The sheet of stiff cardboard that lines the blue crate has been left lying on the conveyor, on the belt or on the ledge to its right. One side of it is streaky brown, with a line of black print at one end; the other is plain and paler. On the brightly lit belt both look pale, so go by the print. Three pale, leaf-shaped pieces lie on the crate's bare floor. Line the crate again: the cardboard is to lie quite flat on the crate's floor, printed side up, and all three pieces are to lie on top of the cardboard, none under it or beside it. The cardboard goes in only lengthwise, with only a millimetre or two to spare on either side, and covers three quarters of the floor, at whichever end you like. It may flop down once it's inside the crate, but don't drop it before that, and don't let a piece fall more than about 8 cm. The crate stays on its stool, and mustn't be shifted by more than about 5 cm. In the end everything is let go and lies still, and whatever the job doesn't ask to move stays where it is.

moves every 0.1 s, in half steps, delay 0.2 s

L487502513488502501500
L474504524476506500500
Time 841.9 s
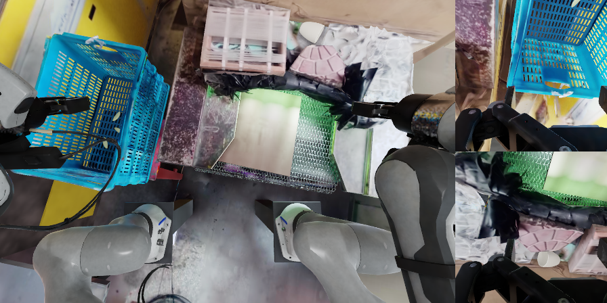C582 R595619300500588547400499501087e576573152 L411616301497587549400498498087e426570154

L449502549456510502500
L438502560446512501500
L433500566440512502500
L434498564442512500500
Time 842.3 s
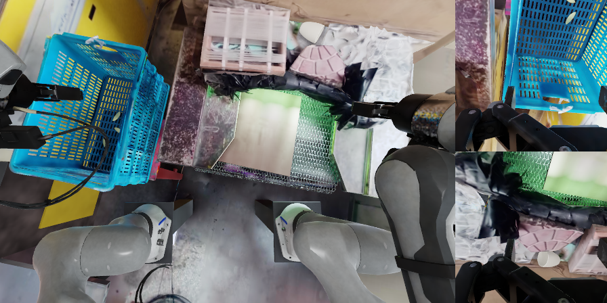C582 R595619300500588547400499501087e576573152 L402618309499597523400498504087e424558174

L436494556444512501500
L436494556446512501500
L456496544460508502500
L471494529474504502500
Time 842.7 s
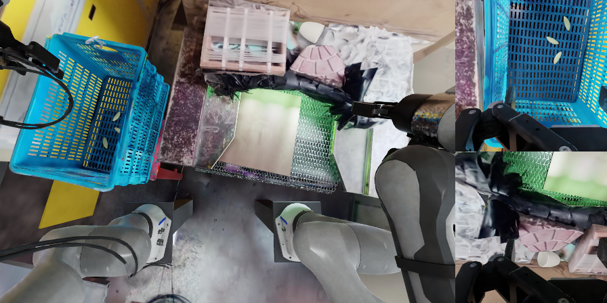C582 R595619300500588547400499501087e576573152 L389619321498598482401500514087e421547212

L489492505490502499500
L494492497
hold
hold
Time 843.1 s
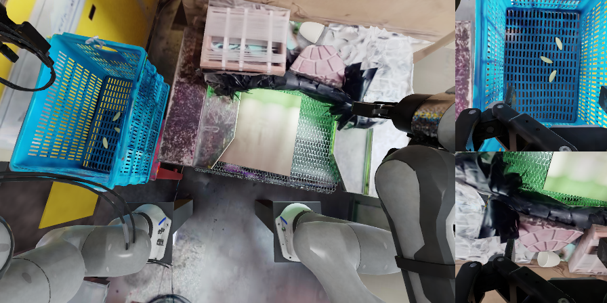C582 R595619300500588547400499501087e576573152 L385618325497596471401501516087e420548230

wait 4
L498528502500504500460
L494556503500506500460
L487602509502510500460
L481624510504514500463
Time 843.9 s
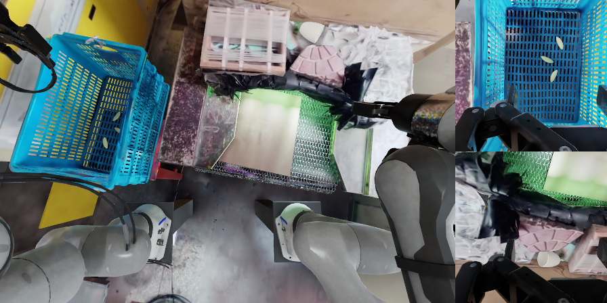C582 R595619300500588547400499501087e576573152 L385624325497596471402502518074e420548231

L479636510504516500473
L481632510504516500483
L481628512504516500493
L481630510504514500500
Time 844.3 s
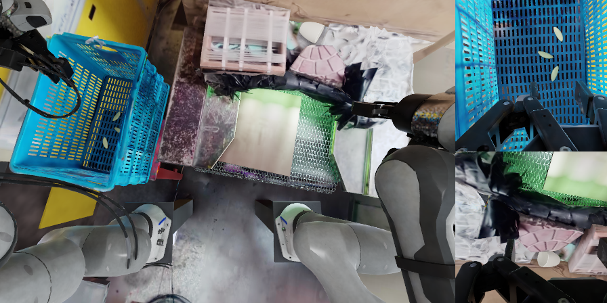C582 R595619300500588547400499501087e576573152 L382650327494596474404502529036e420550235

L481630510504514500500
L483628512504516500500
L483630512504516498500
L483632512504514498500
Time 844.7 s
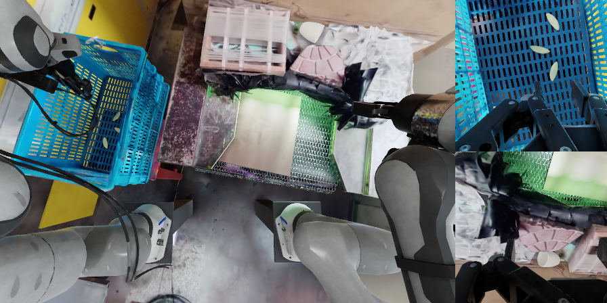C582 R595619300500588547400499501087e576573152 L378678329491597477408501540036e419554246

L483630514504514498500
L485630515504516500500
L485626515504514500500
L483624514504514498500
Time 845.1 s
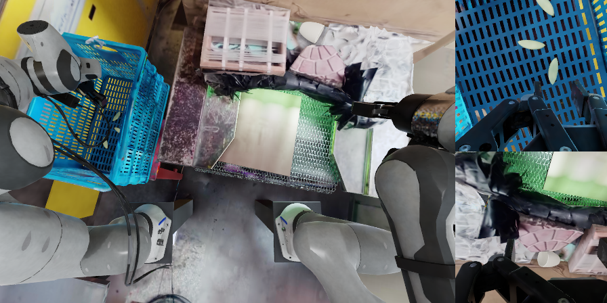C582 R595619300500588547400499501087e576573152 L374709331489597481414500551036e416565263

L487588513504510498500
L493558509502506498500
L499518506
L500504504
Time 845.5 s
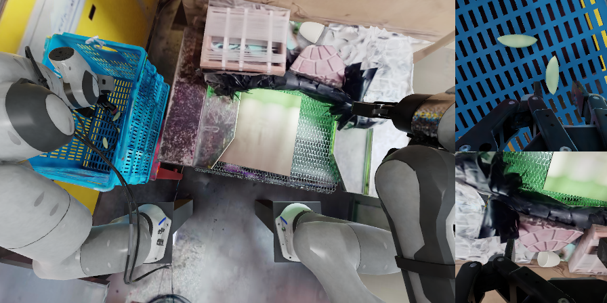C582 R595619300500588547400499501087e576573152 L372725332488598483417500556036e414574272

hold
hold
hold
hold
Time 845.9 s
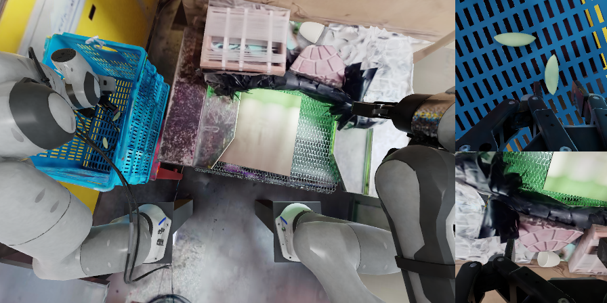C582 R595619300500588547400499501087e576573152 L372726333489598483417500556036e413576274

L494526497
L491554493
L489566493
L492556495
L496530500
L496522500
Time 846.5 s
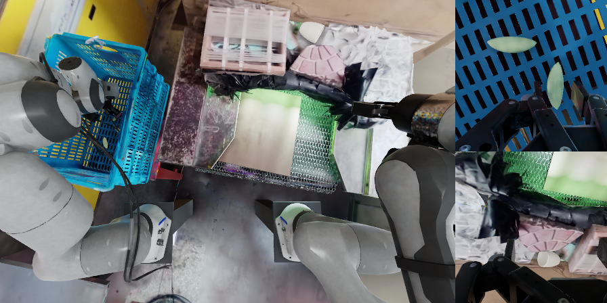C582 R595619300500588547400499501087e576573152 L370737331489598483417501556036e411581277

L496516500
L498510500
L500508502
L500508502
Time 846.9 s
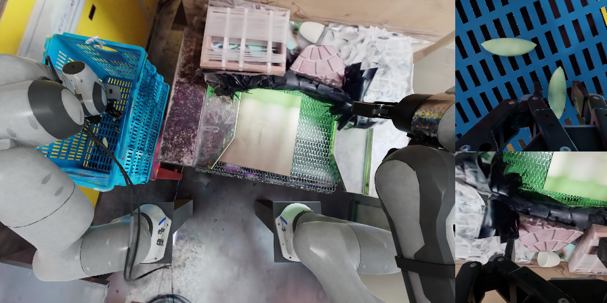C582 R595619300500588547400499501087e576573152 L370740330489598483417501556036e410584279

L500508502502502500463
L500504502502502500463
L500502500500500500467
L500500500500500502477
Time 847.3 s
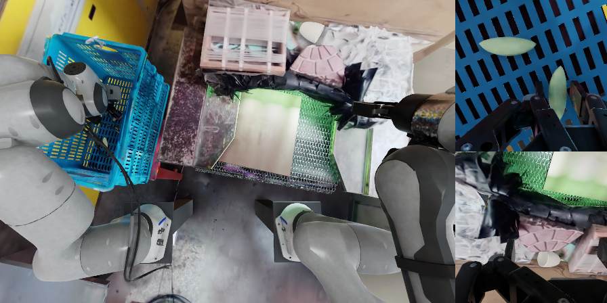C582 R595619300500588547400499501087e576573152 L370741331489598483418500557023e410585279

L500500500500500502481
L498500500500500502481
L498502500500500500481
hold
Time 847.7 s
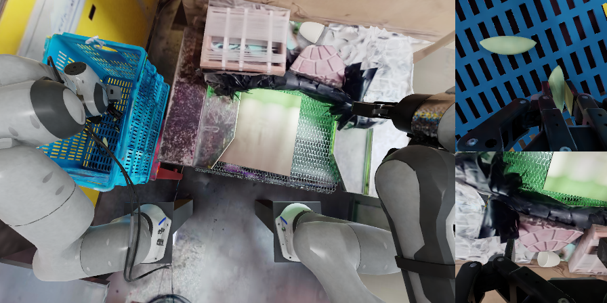C582 R595619300500588547400499501087e576573152 L370741331488598483418500557019e410585279

hold
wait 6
L500480500
L500462500
L492448461494494503490
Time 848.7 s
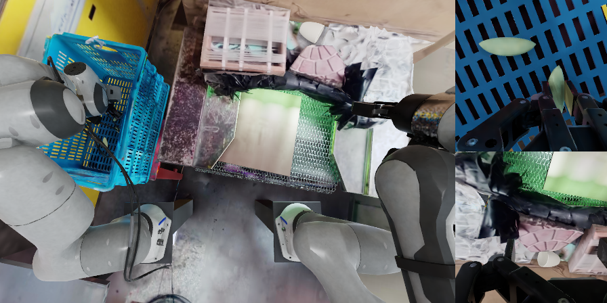C582 R595619300500588547400499501087e576573152 L370740331488598484418500557019e411583278

L483452424487490505490
L476476393483486508490
L475492385481484510490
L471500379479484510490
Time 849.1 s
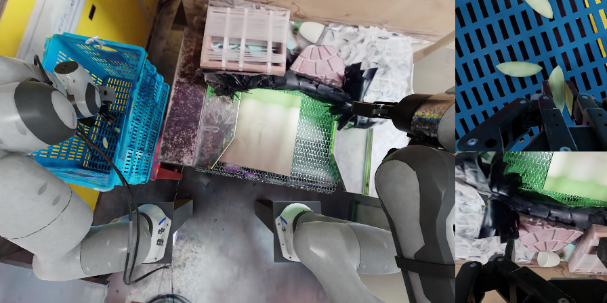C582 R595619300500588547400499501087e576573152 L366732315487595473413502550019e412577274

L473496381481482510490
L473492381481482510490
L473494379481484510490
L480506398483486508490
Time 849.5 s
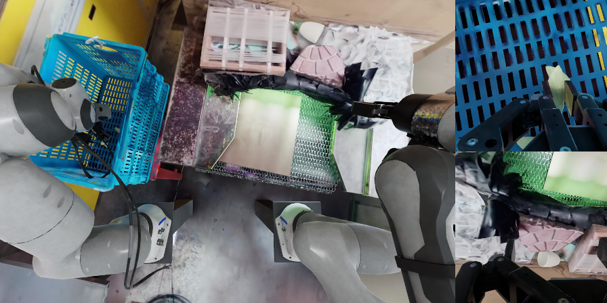C582 R595619300500588547400499501087e576573152 L360732292485590460408502539019e413575273

L480516416485488507490
L490530459491494505490
L497536490
L501526506
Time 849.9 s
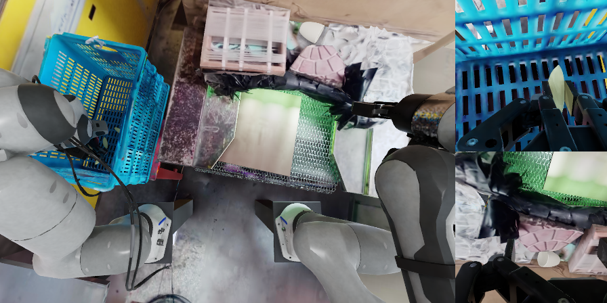C582 R595619300500588547400499501087e576573152 L357736275484585449405501531019e412577274

L500514502
hold
hold
hold
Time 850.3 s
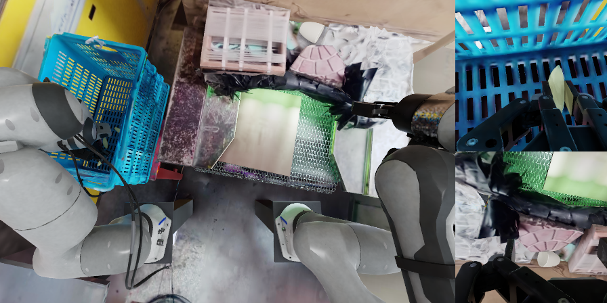C582 R595619300500588547400499501087e576573152 L357739275484585449405500532019e412581277

hold
hold
L502498500500500498518
L502498500500500498518
L502480502500500500518
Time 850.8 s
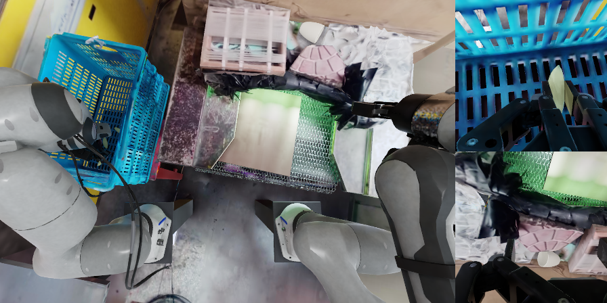C582 R595619300500588547400499501087e576573152 L357739275484585450405501532019e412580276

L500464502500500500510
L518448542506492499500
L535446580511486495500
L534462610509488495508
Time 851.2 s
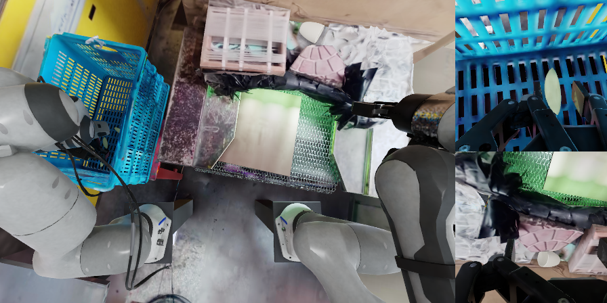C582 R595619300500588547400499501087e576573152 L358733279485586451404500529037e413577274

L519480616504492496508
L496502586496500502505
L481508554492506503500
L482506518494504503500
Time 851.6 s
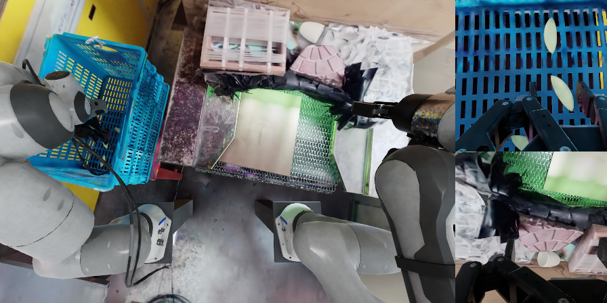C582 R595619300500588547400499501087e576573152 L362728302489588453403502525045e413575273

L491500505
L498496496
hold
hold
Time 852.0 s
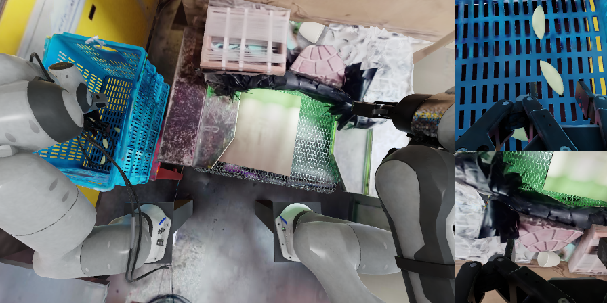C582 R595619300500588547400499501087e576573152 L360728303488587452403501526045e413579276

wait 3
L495526489
L492550479
L491562473
L492552479
L495528485
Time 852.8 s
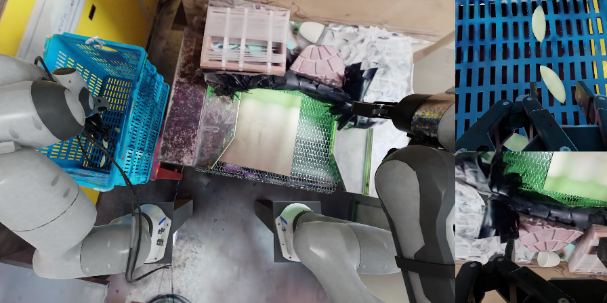C582 R595619300500588547400499501087e576573152 L359736299488587451404501526045e412582278

L497520488
L499514494
L500510500
L500508504
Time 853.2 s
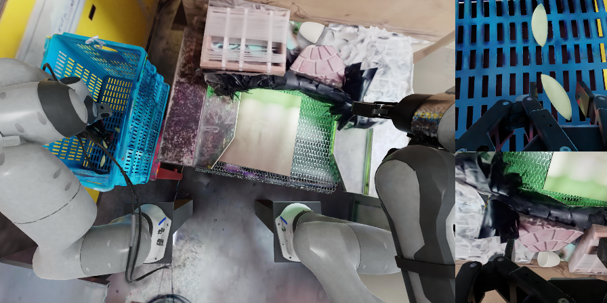C582 R595619300500588547400499501087e576573152 L358741296488587452404501526045e411585280

L500510502
L500508502500498500460
L500506502500498500460
L500502504500500500460
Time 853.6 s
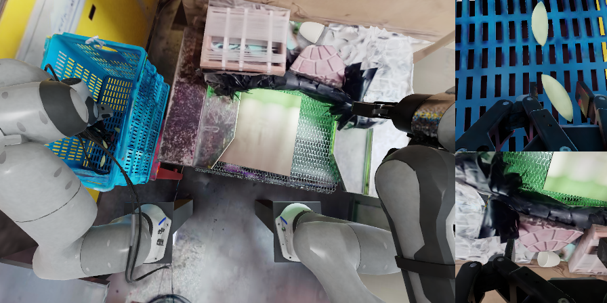C582 R595619300500588547400499501087e576573152 L358742296488587452403501526041e410586280

L500504502500500500468
L500504500500500500478
L500504500500500500478
L500504500500500500478
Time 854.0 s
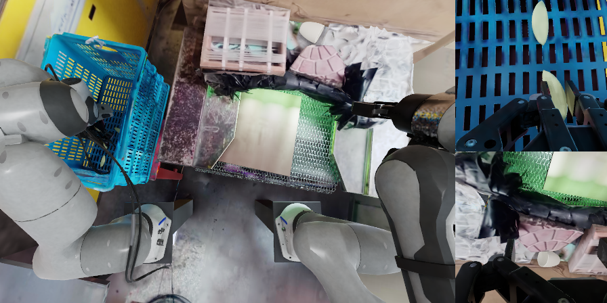C582 R595619300500588547400499501087e576573152 L358742297488587451403501526022e411585279

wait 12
L500486500
L500466500
L506448480496490504490
L512442461491482507490
L522464438487472513490
L529480426484464519490
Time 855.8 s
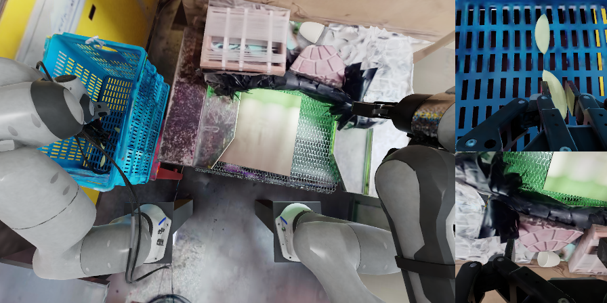C582 R595619300500588547400499501087e576573152 L360732291490584447401498516021e413580277

L535498423500466504490
L535508429517472490490
L526520440524480484490
L520532456521488486490
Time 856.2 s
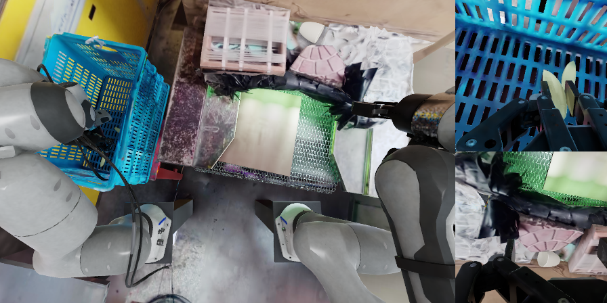C582 R595619300500588547400499501087e576573152 L366732278499584446400496495021e413577274

L517540492511496493490
L510538501
L499526508
L500518504
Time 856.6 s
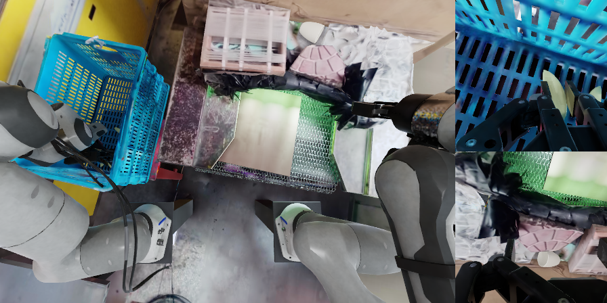C582 R595619300500588547400499501087e576573152 L369738272507588453401503490021e406575271

L500506500
hold
hold
hold
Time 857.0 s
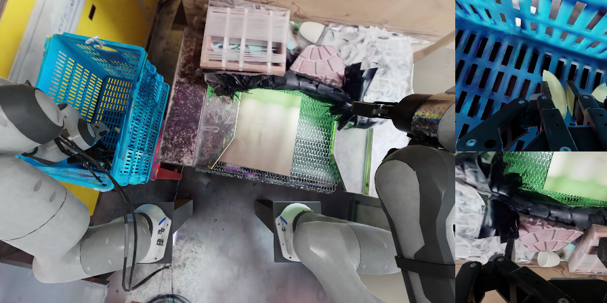C582 R595619300500588547400499501087e576573152 L369740272507588453401503490021e406577273

hold
L500498502500500500516
L500498502500500500516
L500484502500500500516
L500468502500500500508
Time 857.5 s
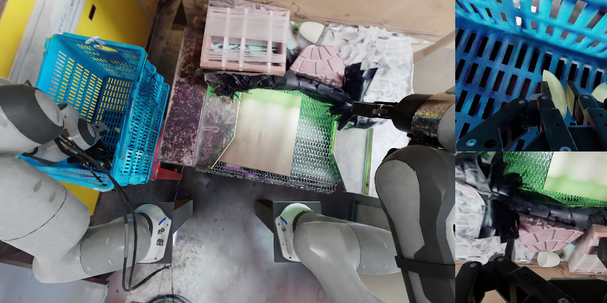C582 R595619300500588547400499501087e576573152 L369740273507588454401503490033e406576271

L502454522504486502500
L504454541510474505500
L508470561513464507500
L509486569515458509500
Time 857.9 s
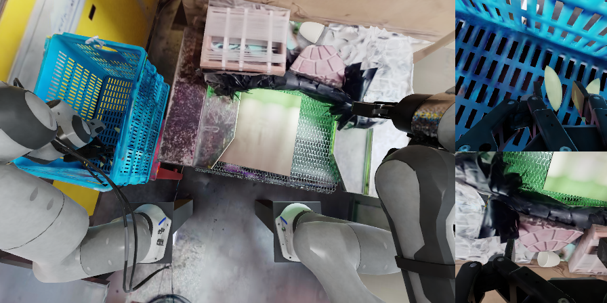C582 R595619300500588547400499501087e576573152 L369733278510590458402502480037e407572269

L511492577517454510500
L509490577519454510500
L509488575519454508500
L509488575519454508500
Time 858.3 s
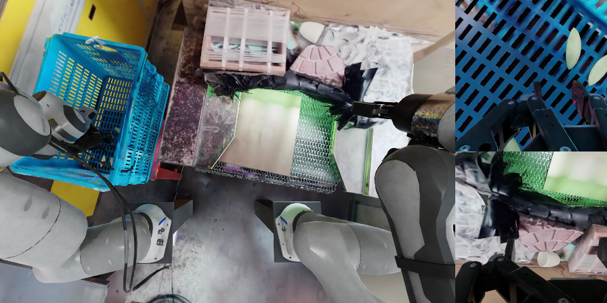C582 R595619300500588547400499501087e576573152 L371730294515595474414499449037e408569266

L509492575517456510500
L507490573517458510500
L507492553513468507500
L505496533508480505500
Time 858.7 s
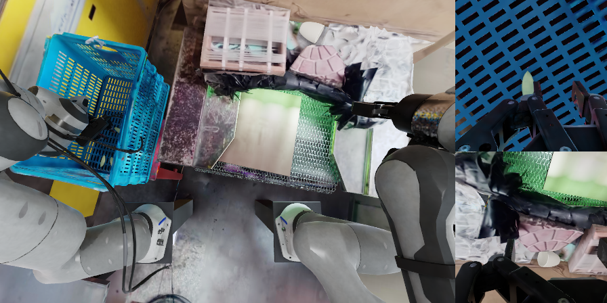C582 R595619300500588547400499501087e576573152 L372727309514599492436503424037e408568265

L501498510502492502500
L501500506
hold
hold
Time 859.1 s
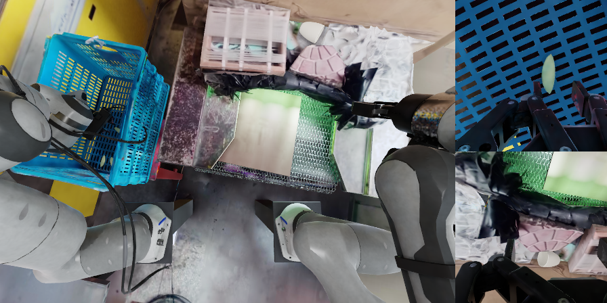C582 R595619300500588547400499501087e576573152 L373727313512599496442504419037e409569266

hold
L502530502
L505560507
L505570507
L506556505
L504528502
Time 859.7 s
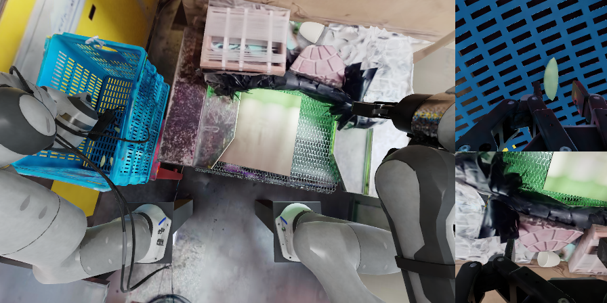C582 R595619300500588547400499501087e576573152 L374736314512599496442503418037e407573269

L502520500
L500514502
L500510502
L500506502
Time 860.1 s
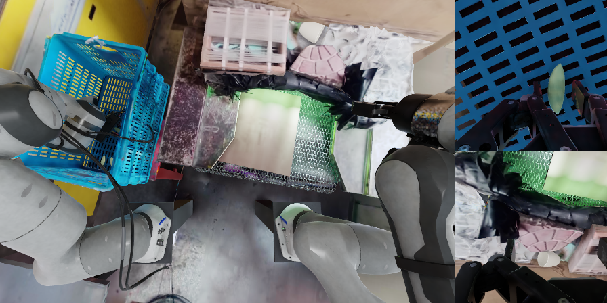C582 R595619300500588547400499501087e576573152 L375741314512599496442504418037e405578273

L500506500
L500506502502500500463
L500504502502500500463
L500504500500500500466
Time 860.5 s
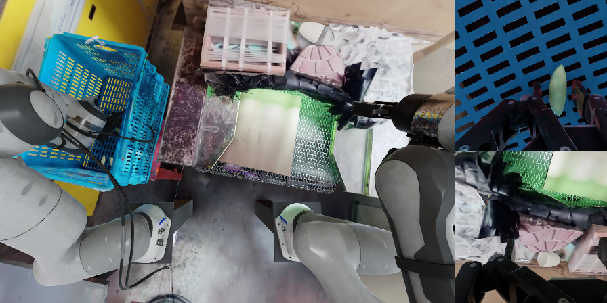C582 R595619300500588547400499501087e576573152 L375742314512599496442504418034e405579274

L502500500500500500476
L500502498500500500481
L500502498500500500481
L500502498500500500481
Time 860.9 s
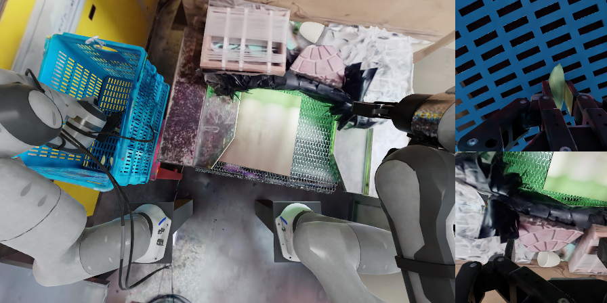C582 R595619300500588547400499501087e576573152 L375741314513599497443505418019e405577272

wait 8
L498480496
L498458496
L503446470494516497490
L509454445486532495490
L508480418481542492490
L508494412479548490490
